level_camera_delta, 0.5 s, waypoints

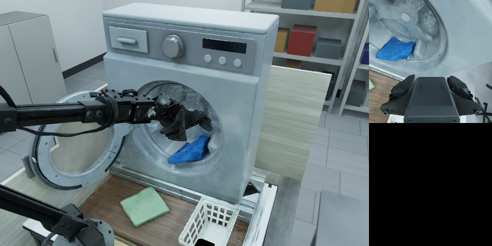R 21 328 503, 53 63 57, 82 -54 -16, 55. Camera 613, 0 53 85, 100 0 0

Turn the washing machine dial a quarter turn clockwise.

R449400551549473463501
